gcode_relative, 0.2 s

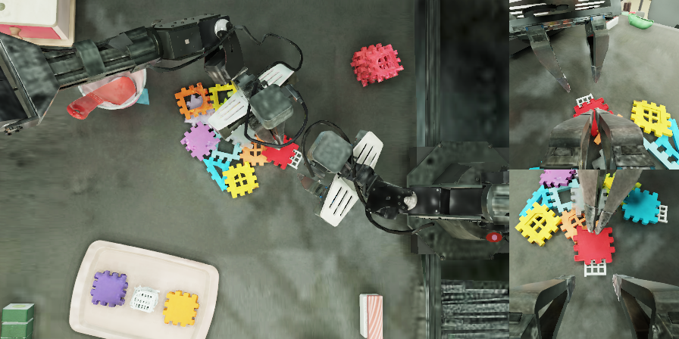R 59 -198 32, 28 48 -83, 86 -51 0, 40. L 94 -142 38, -66 -52 -54, -62 79 0, 0. Camera 13 3 840, 4 -13 -99, 0 -99 13

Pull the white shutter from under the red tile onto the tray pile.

T1 G91 G1 X1.7 Y4.0 Z-3.1 A0.0 B0.0 C0.0 S40.5
T2 G91 G1 X-1.8 Y-0.8 Z-2.1
